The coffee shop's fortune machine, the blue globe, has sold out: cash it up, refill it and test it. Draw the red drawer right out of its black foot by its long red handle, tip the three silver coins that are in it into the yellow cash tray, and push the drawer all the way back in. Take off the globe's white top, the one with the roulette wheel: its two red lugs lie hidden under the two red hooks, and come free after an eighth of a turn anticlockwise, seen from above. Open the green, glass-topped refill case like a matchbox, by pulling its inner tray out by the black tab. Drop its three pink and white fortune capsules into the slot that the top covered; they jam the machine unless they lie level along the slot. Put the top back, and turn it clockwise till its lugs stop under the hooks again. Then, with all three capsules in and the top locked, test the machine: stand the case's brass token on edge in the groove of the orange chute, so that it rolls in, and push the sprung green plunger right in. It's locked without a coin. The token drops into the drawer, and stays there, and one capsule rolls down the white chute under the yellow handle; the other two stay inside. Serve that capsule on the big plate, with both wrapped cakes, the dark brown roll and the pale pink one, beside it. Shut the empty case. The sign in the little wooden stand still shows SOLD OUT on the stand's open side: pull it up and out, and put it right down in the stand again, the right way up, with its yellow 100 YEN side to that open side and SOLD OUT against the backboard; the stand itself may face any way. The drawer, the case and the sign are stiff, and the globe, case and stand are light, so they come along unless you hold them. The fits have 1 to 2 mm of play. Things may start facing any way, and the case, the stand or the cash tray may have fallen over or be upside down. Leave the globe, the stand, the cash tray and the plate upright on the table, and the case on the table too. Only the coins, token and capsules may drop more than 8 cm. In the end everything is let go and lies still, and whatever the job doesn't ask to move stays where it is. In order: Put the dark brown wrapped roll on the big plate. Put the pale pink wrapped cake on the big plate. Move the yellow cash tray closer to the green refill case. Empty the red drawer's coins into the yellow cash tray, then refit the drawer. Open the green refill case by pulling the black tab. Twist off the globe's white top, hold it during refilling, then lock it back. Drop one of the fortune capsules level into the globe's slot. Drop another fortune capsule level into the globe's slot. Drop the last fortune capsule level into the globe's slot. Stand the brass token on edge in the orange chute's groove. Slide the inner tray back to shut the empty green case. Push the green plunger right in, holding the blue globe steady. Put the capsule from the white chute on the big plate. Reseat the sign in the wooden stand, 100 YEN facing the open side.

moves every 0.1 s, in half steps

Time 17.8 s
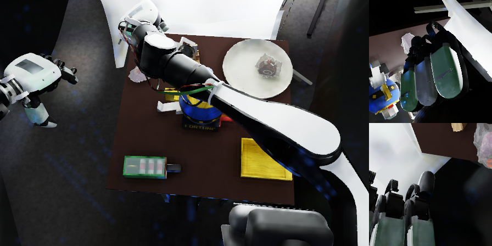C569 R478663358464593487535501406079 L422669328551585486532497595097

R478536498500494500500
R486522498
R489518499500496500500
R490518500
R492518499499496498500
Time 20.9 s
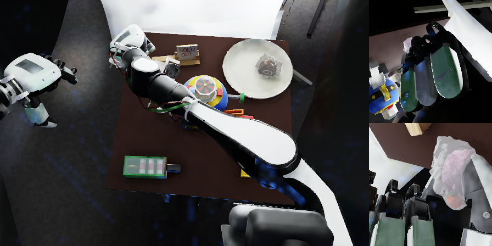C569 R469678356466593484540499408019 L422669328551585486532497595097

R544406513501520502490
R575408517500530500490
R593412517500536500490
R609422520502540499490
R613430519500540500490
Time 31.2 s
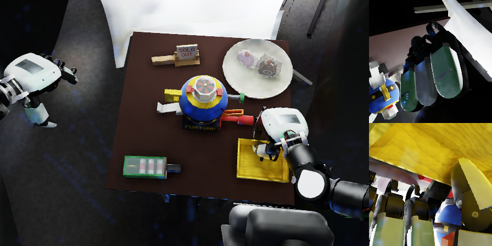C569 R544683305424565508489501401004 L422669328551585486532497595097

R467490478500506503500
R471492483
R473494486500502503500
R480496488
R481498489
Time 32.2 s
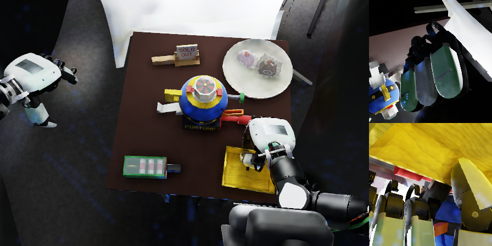C569 R536682300424564512484500401004 L422669328551585486532497595097

R496498498
hold
hold
R496506501 L531500501497498490486
R493514501 L561500500495494478486
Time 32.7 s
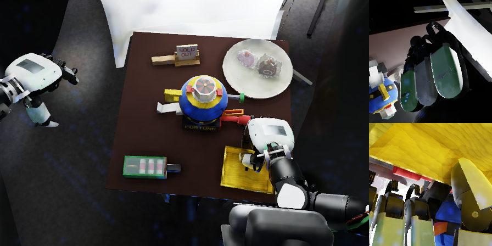C569 R535683300424564512484500401004 L424668328554583486530497595091

R492514499 L557500500498496481490
R493512501 L562504497495496481481
R493512503 L572504496492494478483
R493514503 L582502496493494475489
R496510501500498500532 L584502496492494473481
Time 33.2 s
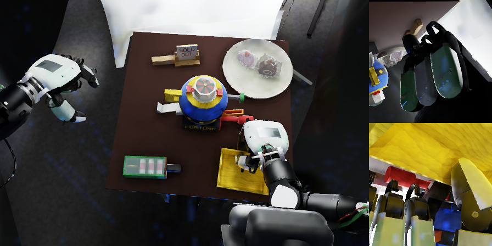C569 R533686300424564512484500401005 L440668328568572486524496597068

R497504500500498500532 L584504496492494473483
R500502500500500500523 L587504497493494472489
R501502502500500500514 L589504495493494472484
R500502500500500500509 L589506493492496473486
R500502500500500500507 L589504493492496473491
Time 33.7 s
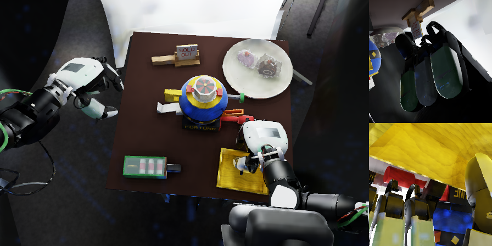C569 R533686300424564512485500401024 L457668328583555488516496599044

R500502500500500500506 L589504493492496473500
R500502500500500500505 L591504491490496472500
L576504493492498478500
R510478500 L569504493495498481500
R520454497 L567502495494496479500
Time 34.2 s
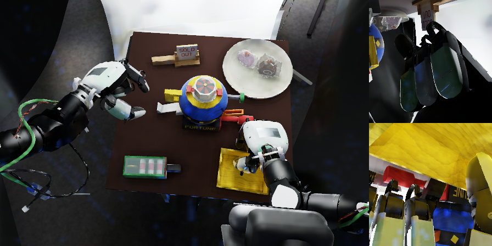C569 R534685299424564511485499401025 L473668328592539490511499599043

R526440500494504502505 L548500492496498485500
R529438505490508503505 L527502492498502494500
R520448509485508507506 L510502497
R512456511483508511506 L506500501
R508462514481508515507
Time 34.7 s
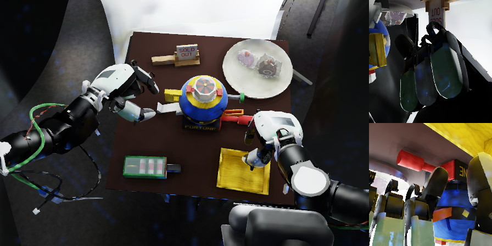C569 R537674298422562504483485403027 L478668327593534490511500599043

R507464515478508518507
R512468521481508521507
R510472525480508523506
R513476526482506522507
R510478528483508527507
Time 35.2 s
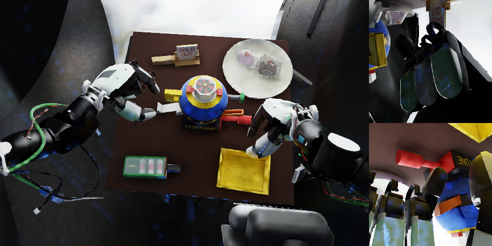C569 R538668301413549496484464408031 L478668327593534490511500599043

R510480528486506527507
R513482528487506528507
R514484530491506528507
R514484530493506526507
R517490530498504522507
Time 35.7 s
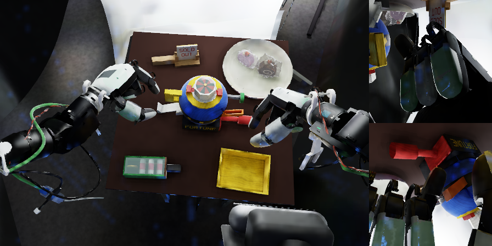C569 R540665306404528493493453412035 L478668327593534490511500599043

R515492532500504523507
R516498533510496512507
R513502536518490506507
R509504531524484498507
R506506526526484494507
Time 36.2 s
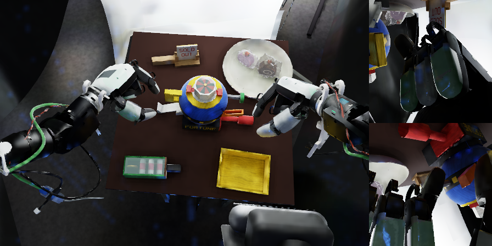C569 R543665313404526486504465407038 L478668327593534490511500599043

R503506520527482489507
R504508517527482486507
R503510516529482485507
R504512515527480483507
R503516513527482483506
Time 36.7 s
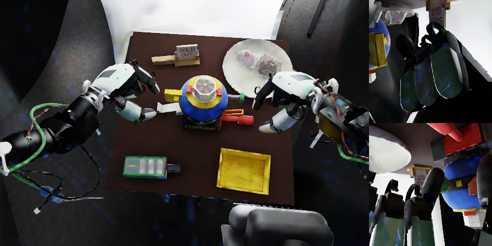C569 R545668317413544479517487402042 L478668327593534490511500599043

R501520514529484485505
R499526511521496491505
R498530510515506496505
R495530504505516506505
R493530501501520507500
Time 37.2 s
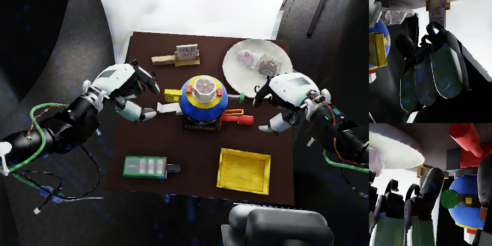C569 R547675321416553488515501401042 L478668327593534490511500599043

R496520498500512503500
R493516498497514505500
R496516501498516504500
R496516501498516504500
R494512499498510504500
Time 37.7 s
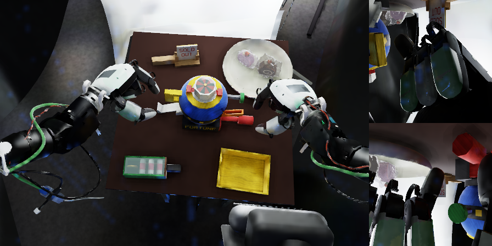C569 R546679321414550498502499400042 L478668327593534490511500599043

R496512498497510503500
R498514501497514500500
R496514501497516503500
R493510498498510504500
R496506498
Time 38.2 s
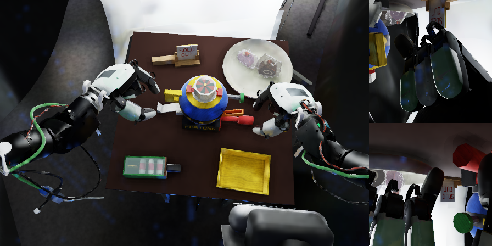C569 R546682321413549505493497400043 L478668327593534490511500599043

hold
hold
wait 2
R487508500 L516492507500496500500
R473518501500496500500 L534482516500494500500
R462524500 L548480512499496496500
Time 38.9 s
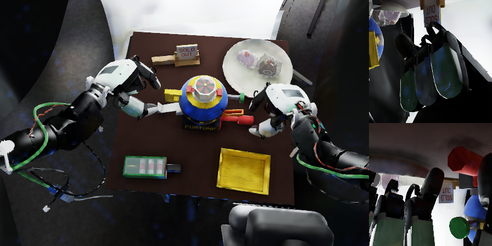C569 R543683321413549504494498400043 L481667330593536494507499600043

R460524499 L553484506499498493500
R474514500498500501460 L549498497
R487506500498500501460 L543506493
R490506498498498501470 L529506492499502498460
R492506496498498501484 L516502495499500498460
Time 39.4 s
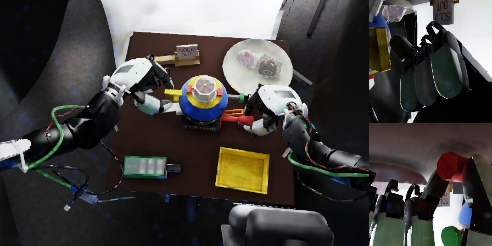C569 R540685322413549504494498400020 L489667330594535494506500600021

R493506498498498501484 L506498498499500498474
R493506498500498500484 L503498500500500500490
R492506496 L503498500500500500490
R492506496 L503498500500500497490
R513506494
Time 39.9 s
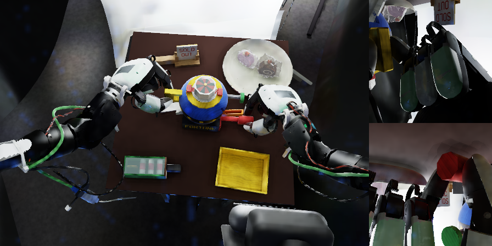C569 R540685322412548504494497400020 L489667330594535494506500600013

R532506492
R559506491
R578506489498500494490
R569504496500500490490
R570502500501502489490 L493498503
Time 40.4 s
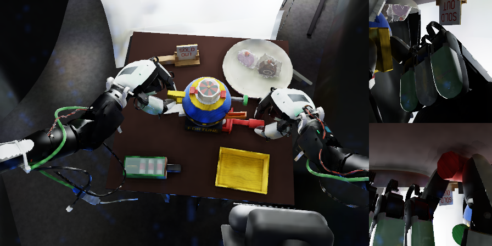C569 R548686319411546502495496400020 L491667329594533493508500600013

R564500500501502494490 L493498503
R565500501502502493490 L494498505
R559498504502502490490 L494498505
R547498504502502493490 L494498505
R532496502 L494498505
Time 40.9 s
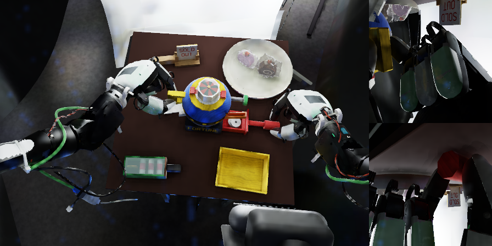C569 R558686319412548503495496400019 L491667329594533493508500600013

R528498503 L494498505
R525496503 L494498505
R524496501 L494498505
R524496501 L494496505
R521496504 L494496505
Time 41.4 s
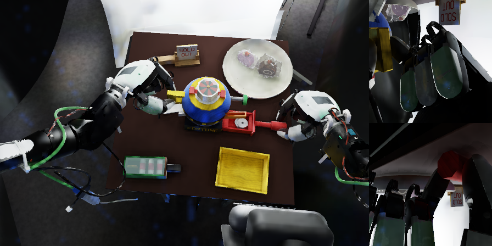C569 R562686318413548503495496400019 L490667329594533493507500600013

R514496504 L495498504
R509496505
R505498503
R505498503
R504498502
R504498502
R504498502
R504498502
R504498502
R504498502
R504498502
R504498502
R503498503
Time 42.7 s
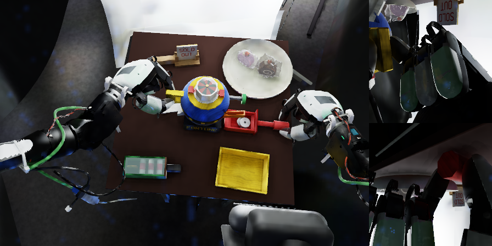C569 R564686319413549503494497400019 L490667330594533493507500600013

hold
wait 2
R512494490494502502490
R525490477487506506490
R522480464481510508490
R512472454475514510490
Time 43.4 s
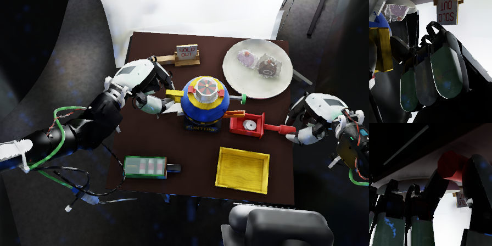C569 R567684314411546502490486402019 L490667330594533493507500600013

R499466447470516514490
R493462447468516515490
R495466445467514514490
R498470443469512512490
R500476439466510509490
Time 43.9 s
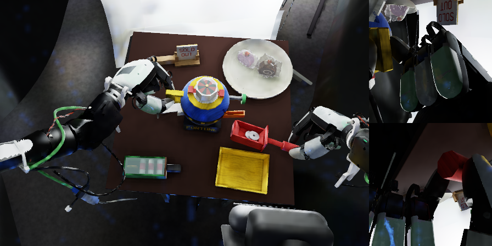C569 R565678300407536502482457411019 L490667330594533493507500600013

R503480436464506506490
R500478436463506509490
R497478438463508509490
R495480443463510512490
R498484443463508509490
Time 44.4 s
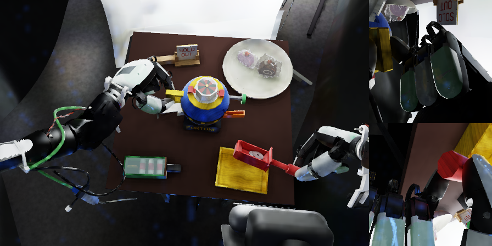C569 R565674285404529497481430431019 L490667330594533493507500600013

R494482448465512510490
R494482448465510510490
R495482453465512510490
R495482455465512510490
R496482457465510510490
